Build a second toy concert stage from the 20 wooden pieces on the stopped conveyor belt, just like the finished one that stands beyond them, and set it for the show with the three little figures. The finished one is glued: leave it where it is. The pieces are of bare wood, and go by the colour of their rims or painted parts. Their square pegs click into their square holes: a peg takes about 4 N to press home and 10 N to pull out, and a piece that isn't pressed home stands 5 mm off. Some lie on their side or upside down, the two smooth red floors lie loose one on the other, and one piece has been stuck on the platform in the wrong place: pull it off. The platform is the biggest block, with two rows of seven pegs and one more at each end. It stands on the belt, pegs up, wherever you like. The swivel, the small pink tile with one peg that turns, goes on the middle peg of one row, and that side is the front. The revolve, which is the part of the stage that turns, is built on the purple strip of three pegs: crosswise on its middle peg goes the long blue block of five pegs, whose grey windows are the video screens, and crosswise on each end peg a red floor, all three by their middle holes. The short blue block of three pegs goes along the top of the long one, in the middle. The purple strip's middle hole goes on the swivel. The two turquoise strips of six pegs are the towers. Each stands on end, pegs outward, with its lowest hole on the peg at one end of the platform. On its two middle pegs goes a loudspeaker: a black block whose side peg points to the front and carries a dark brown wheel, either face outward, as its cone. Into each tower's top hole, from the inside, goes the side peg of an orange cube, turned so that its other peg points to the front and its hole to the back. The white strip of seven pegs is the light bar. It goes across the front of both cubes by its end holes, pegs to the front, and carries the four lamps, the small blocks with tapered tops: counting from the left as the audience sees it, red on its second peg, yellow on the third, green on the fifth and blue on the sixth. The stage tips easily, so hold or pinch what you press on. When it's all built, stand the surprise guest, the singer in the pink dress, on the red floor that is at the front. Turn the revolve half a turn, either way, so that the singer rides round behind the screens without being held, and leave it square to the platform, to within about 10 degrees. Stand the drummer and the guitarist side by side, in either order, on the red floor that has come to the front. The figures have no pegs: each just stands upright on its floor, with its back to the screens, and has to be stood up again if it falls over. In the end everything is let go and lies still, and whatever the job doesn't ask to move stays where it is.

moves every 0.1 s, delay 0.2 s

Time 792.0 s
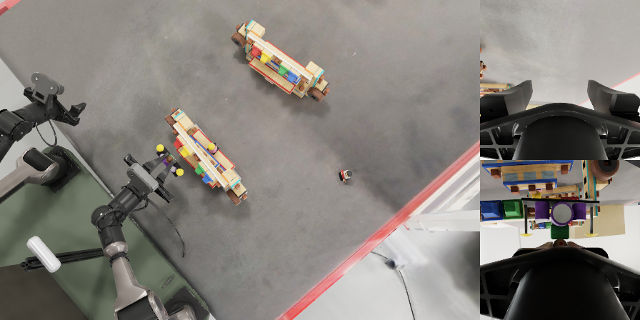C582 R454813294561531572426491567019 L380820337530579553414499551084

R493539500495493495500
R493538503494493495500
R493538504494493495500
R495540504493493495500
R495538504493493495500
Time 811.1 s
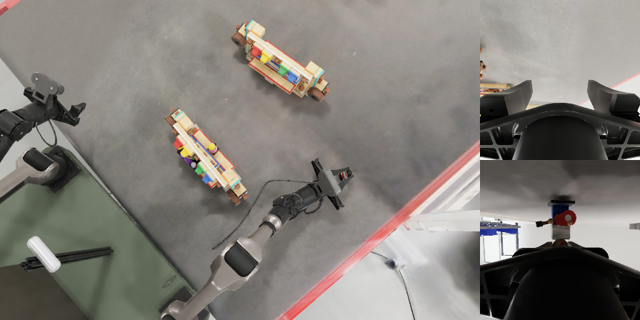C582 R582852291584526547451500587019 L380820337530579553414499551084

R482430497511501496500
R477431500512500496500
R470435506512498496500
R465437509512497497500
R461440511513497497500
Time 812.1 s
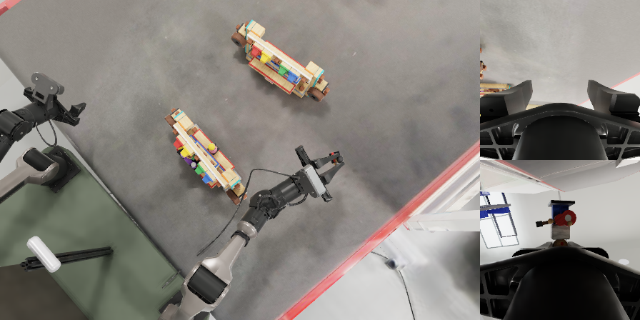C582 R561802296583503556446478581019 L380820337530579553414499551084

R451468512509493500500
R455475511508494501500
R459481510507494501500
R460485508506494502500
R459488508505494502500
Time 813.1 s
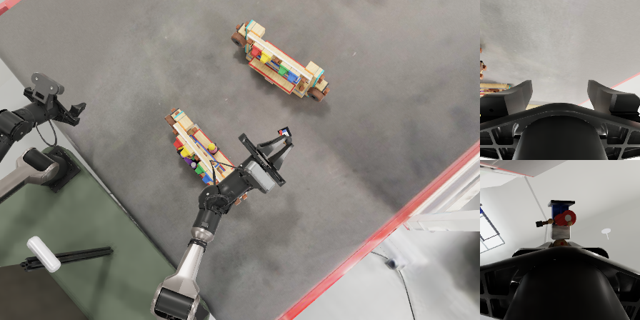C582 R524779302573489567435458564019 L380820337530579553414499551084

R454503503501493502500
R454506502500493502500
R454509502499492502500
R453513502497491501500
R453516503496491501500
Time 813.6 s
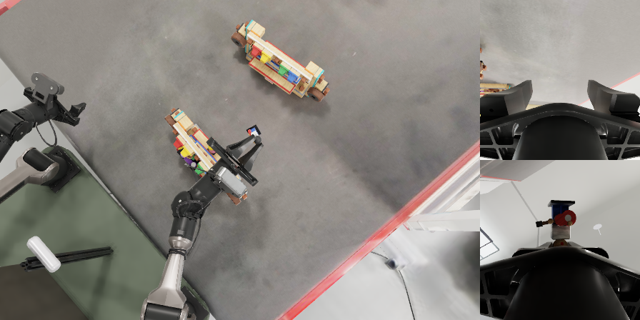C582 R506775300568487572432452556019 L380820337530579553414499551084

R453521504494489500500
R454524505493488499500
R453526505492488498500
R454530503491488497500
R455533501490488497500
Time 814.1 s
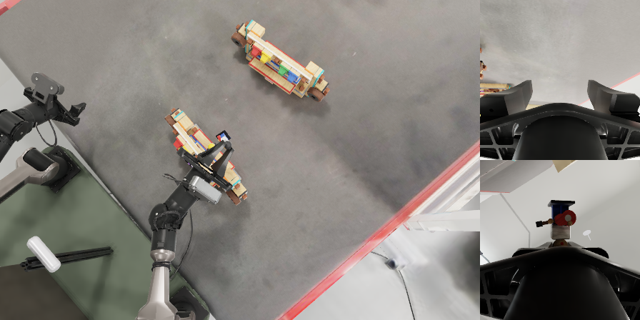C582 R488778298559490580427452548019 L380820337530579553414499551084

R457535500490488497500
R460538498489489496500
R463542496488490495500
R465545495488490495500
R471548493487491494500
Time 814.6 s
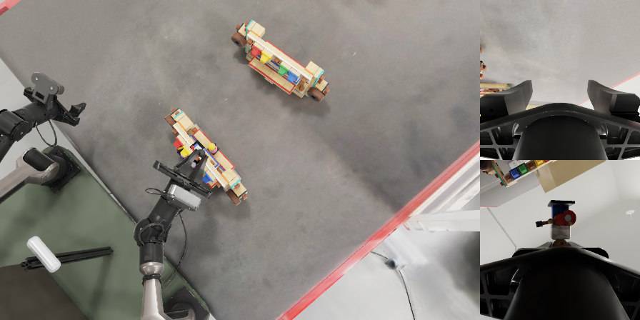C582 R473788293548496588420457542019 L380820337530579553414499551084

R475550491486493493500
R477550490486493492500
R483537496490495494500
R488539495489496493500
R491544493488497492500
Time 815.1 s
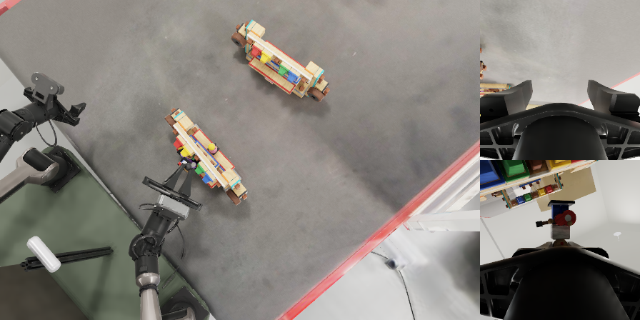C582 R465802287541506591415467540019 L380820337530579553414499551084

R491552489486497491500
R492541494488497492500
R495542494488498492500
R498546492486498491500
R499552489485499489500
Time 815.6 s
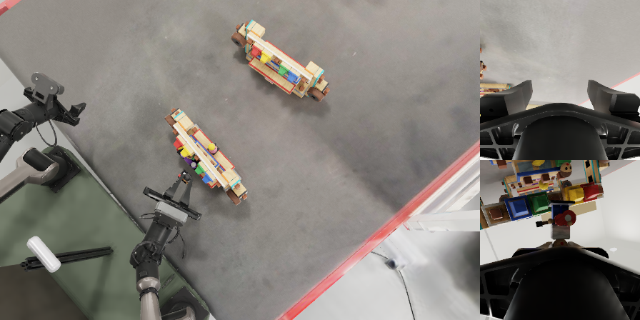C582 R464813282540513591413476542019 L380820337530579553414499551084

R498545494487499491500
R500541496488499491500
R502538498488499491500
R503538497488499491500
R504536497489500492500
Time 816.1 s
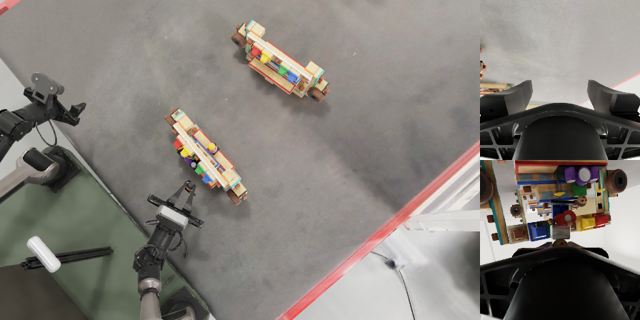C582 R466824277542520589411487544019 L380820337530579553414499551084

R504531498491500493500
R506526502493500495500
R507522504494500496500
R507521506494500497500
R507521506494500497500
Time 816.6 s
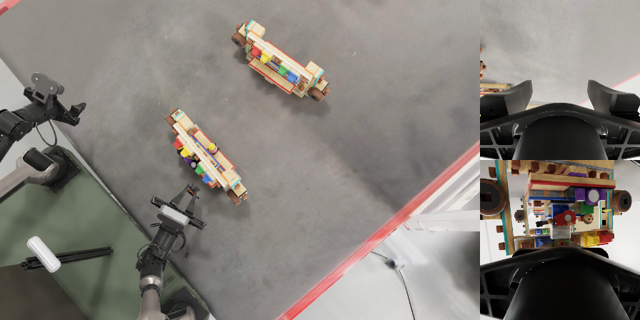C582 R468829277543523588411494545019 L380820337530579553414499551084

R506522507494499497500
R505521508494499498500
R502520506494499498500
R500519505495499499500
R500518503495499499500
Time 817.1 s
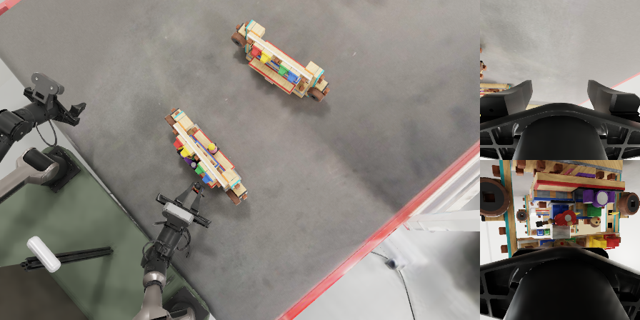C582 R470830278543523587411496545019 L380820337530579553414499551084

R500518503495500499500
R500518502495500499500
R499518502495500499500
R500514501496500499500
R500508501
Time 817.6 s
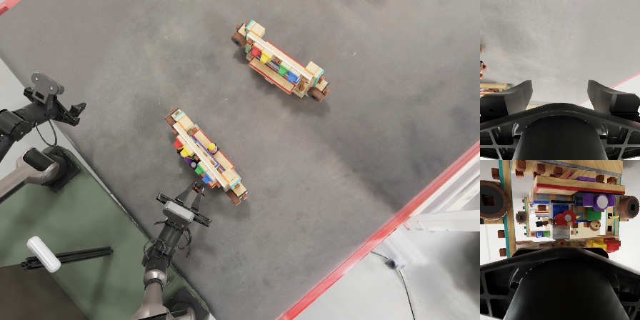C582 R470833279543525587411498545019 L380820337530579553414499551084

R500504500
hold
hold
hold
hold
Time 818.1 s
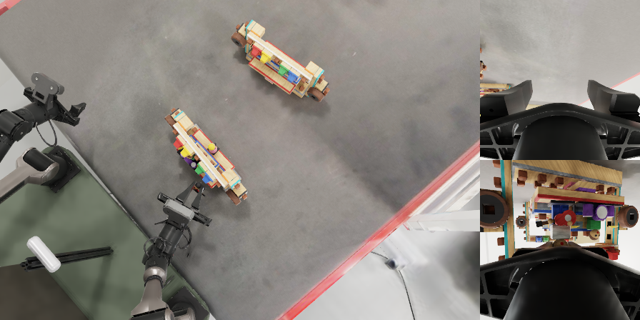C582 R470835279543526586411500545019 L380820337530579553414499551084

R502500501500502500500
R503500502500504500500
R504500503501505500500
R505498504501506500500
R508498507501504499500
R511499511
R510499508
R509498509
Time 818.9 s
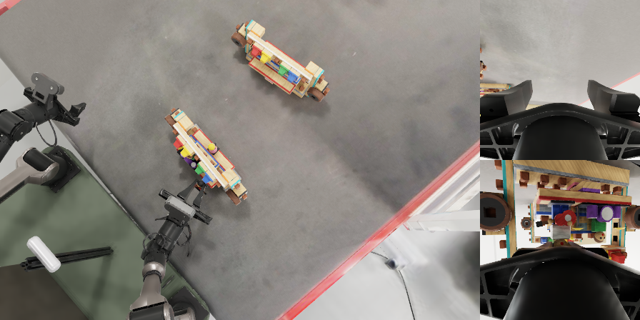C582 R473836281548526584413500550019 L380820337530579553414499551084

R508498509
R507498508
R506499507
R505499507
R504499506
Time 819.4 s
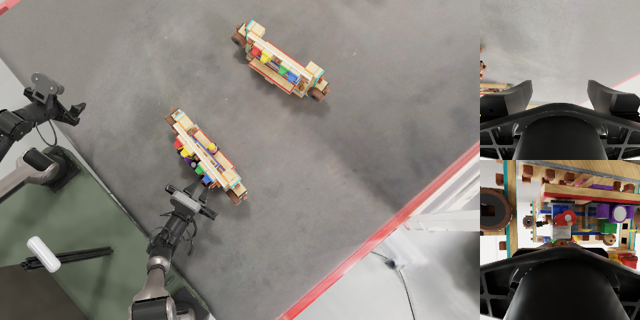C582 R476836284549525584414501550019 L380820337530579553414499551084

R503499505
R503499504
R501500503
R499501501
R499501501
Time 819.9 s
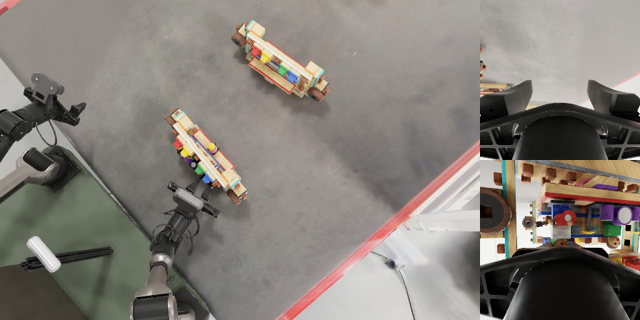C582 R478837286548526584413501550019 L380820337530579553414499551084

R499500500
hold
hold
hold
R498500500
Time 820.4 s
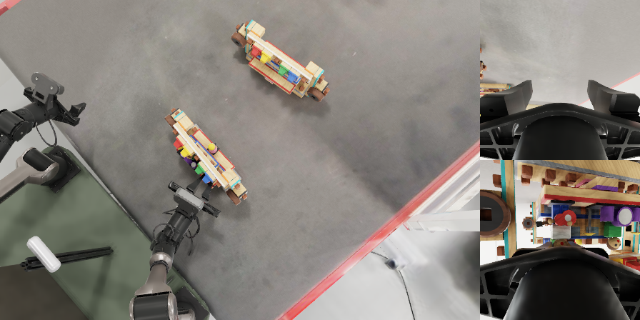C582 R478837286549526584414500550019 L380820337530579553414499551084

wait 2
R500500500500500500515
R501500499500500500515
R501500499500500500509
hold
R497498493
R493495486
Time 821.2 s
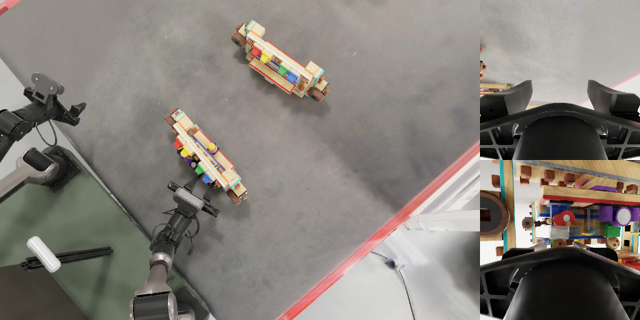C582 R477837286548526584413500550033 L380820337530579553414499551084

R486491476
R481487469501500501500
R487489476
R483493492499495505500
R475496504498488509500
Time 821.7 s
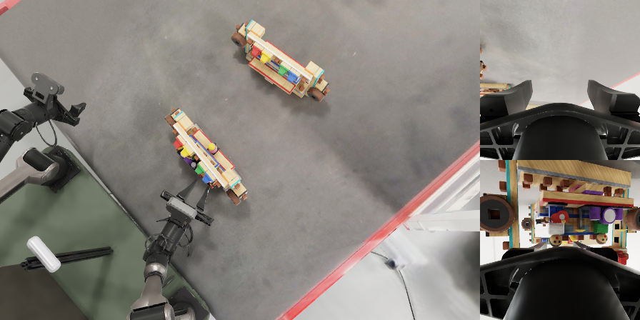C582 R471835277546527585412498548033 L380820337530579553414499551084

R467499509496483512500
R463500511494481513500
R466500509492481513500
R469500507491482512500
R475501501489483511500
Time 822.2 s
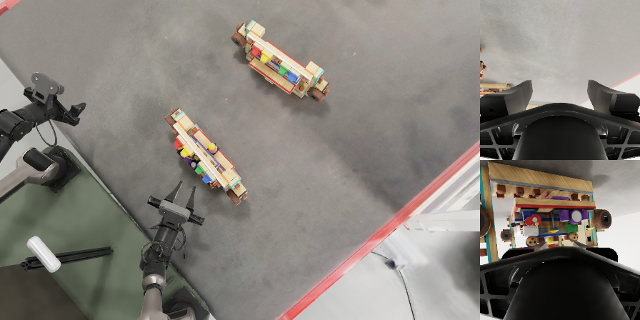C582 R460836279524538589406487531033 L380820337530579553414499551084

R480502496487484511500
R492505487483487509500
R501508481480490507500
R511509473477493506500
R518510467476496506500
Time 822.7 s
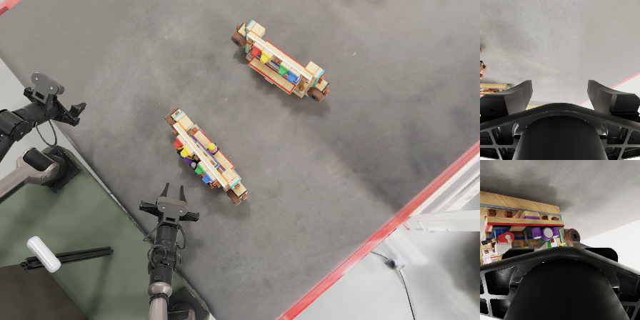C582 R453838276499557582404477515033 L380820337530579553414499551084

R520509464478498506500
R518509463480499507500
R514508469483501506500
R515508467483503505500
R516508464482505505500
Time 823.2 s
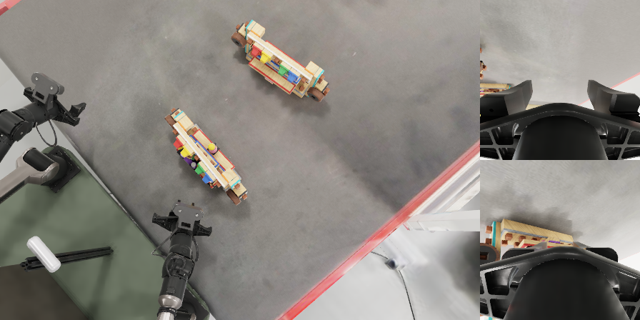C582 R462841263496577563404479519033 L380820337530579553414499551084

R514508466483505505500
R514508463482506505500
R514508460482508505500
R512508463483508505500
R510508460483509506500
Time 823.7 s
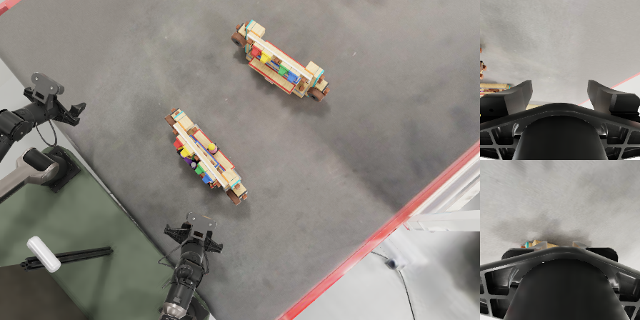C582 R472843248501589545406485532033 L380820337530579553414499551084

R510507458482509506500
R507506460483509506500
R508504459484511506500
R510502457485513506500
R507502462486512506500
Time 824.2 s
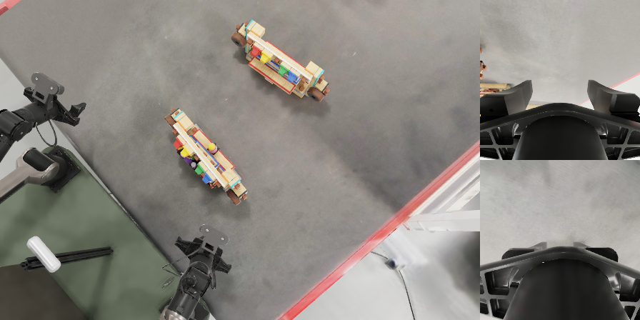C582 R478843235506595531411491545033 L380820337530579553414499551084

R512496469492514504500
R519490474498517502500
R513492481499513502500
R514491480500514501500
R517488478502516500500
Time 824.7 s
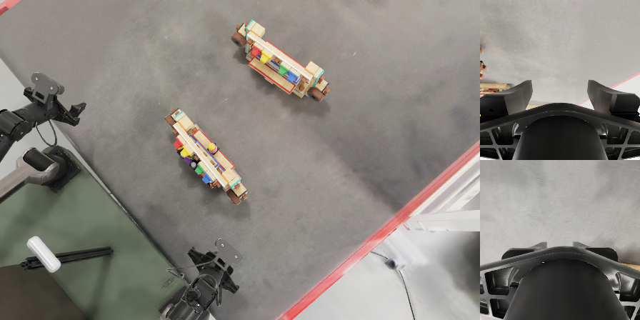C582 R488838225516595526422496562033 L380820337530579553414499551084

R521483473503519498500
R521481472504519496500
R518479471504518494500
R515478471505517493500
R510477476505514492500
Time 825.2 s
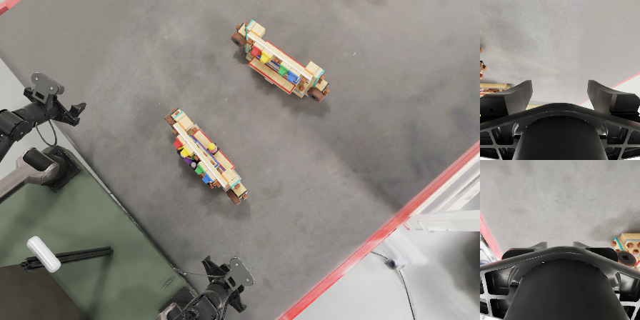C582 R499829216533590528439498579033 L380820337530579553414499551084

R505477480506511491500
R502486489504507495500
R500496495502504499500
R500502500500501503500
R500505501499501504500
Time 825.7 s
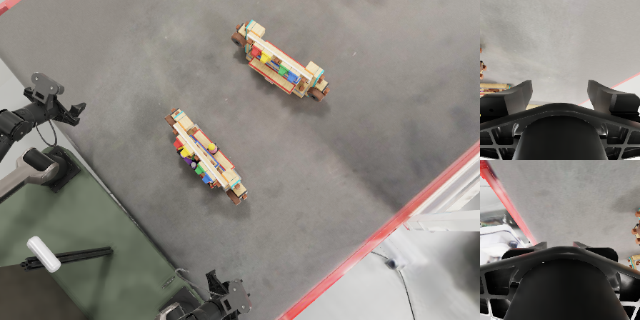C582 R502820208551581529451500587033 L380820337530579553414499551084

R499506502499500504500
R499506502499500505500
R499505502499500504500
R499505502499500504500
R499503501500500503500
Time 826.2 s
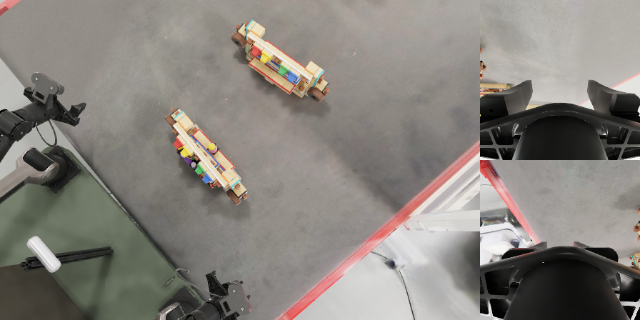C582 R502820208551581529451500587033 L380820337530579553414499551084

R498502501
hold
hold
hold
hold
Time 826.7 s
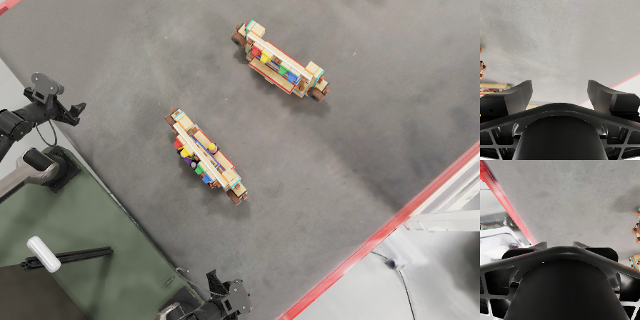C582 R501821208549582529451498587033 L380820337530579553414499551084

hold
hold
hold
hold
hold
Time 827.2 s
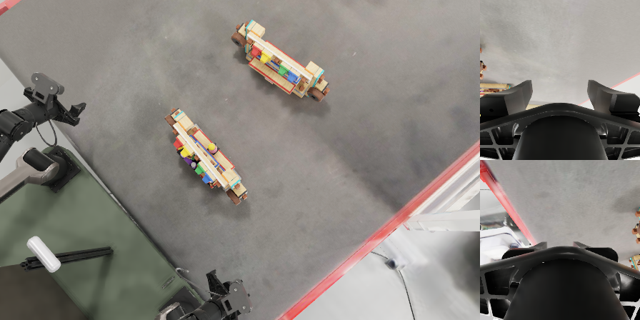C582 R501821208549582529451499587033 L380820337530579553414499551084

hold
hold
hold
hold
hold
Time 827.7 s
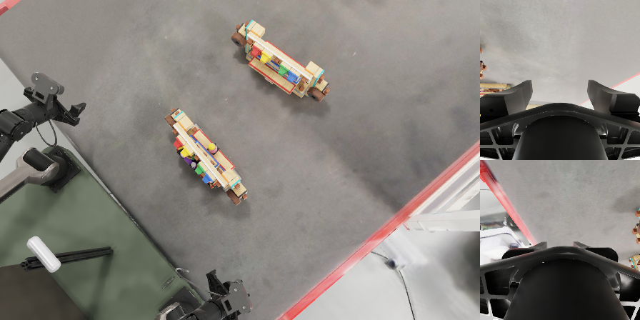C582 R501821208549582529451499587033 L380820337530579553414499551084

done
